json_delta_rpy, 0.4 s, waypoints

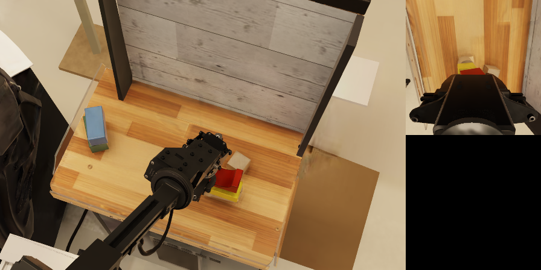R 248 -43 112, 23 -1 -97, 97 -6 23, 34. Camera -2 -116 862, 37 13 -92, 32 -95 0

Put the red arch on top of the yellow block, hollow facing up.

{"arm": {"position": {"x": -9.4, "y": -5.3, "z": -12.1}, "rotation": {"roll": -0.4, "pitch": 0.4, "yaw": -0.5}, "grip": 0.00}}
